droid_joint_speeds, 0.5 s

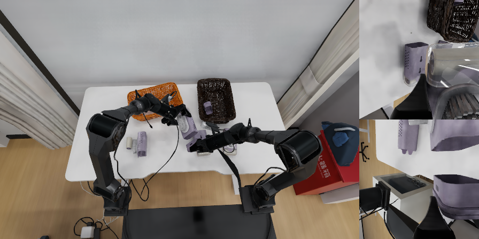R joints 27 91 -33 79 39 -46, 182 -39 169, -2 71 -70, 15 -69 -70, 43. L joints -24 109 -68 -58 44 6, 334 14 184, 6 -70 -71, 18 -70 70, 71. Camera -148 47 1014, 50 -2 -87, -1 -100 1

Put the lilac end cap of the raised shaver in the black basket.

[-0.26, -0.29, 0.02, -0.43, 0.22, 0.31, 1.00, 0.00, 0.00, 0.00, 0.00, 0.00, 0.00, 0.70]
